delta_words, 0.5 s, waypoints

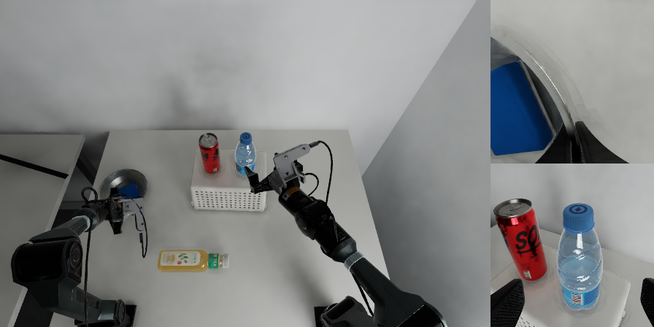R 61 665 444, -46 37 81, 87 2 49, 93. L -399 925 428, -7 91 41, 15 42 -90, 6. Camera 959, 1 83 56, 100 -2 0

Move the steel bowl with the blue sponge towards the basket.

R left 3 down 17 away 3 tipnear 2 tipright 1 open 1 L left 2 down 1 near 3 ccw 1 open 30
